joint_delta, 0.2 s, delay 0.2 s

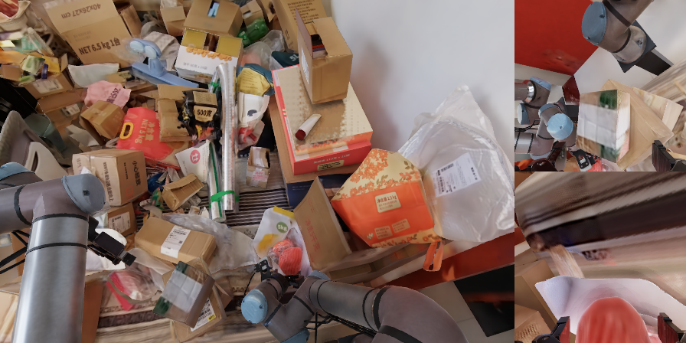R joints 125 -72 141 -159 -129 53, 322 -122 99, 36 -52 -78, 38 84 -39, 88. L joints 92 -86 81 -50 -119 45, 370 328 474, -48 -51 -71, 34 64 -69, 87. Camera 148 43 1115, 54 -12 -83, -22 -98 0

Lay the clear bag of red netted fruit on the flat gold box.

R457531497437500445500 L500500500500500500501
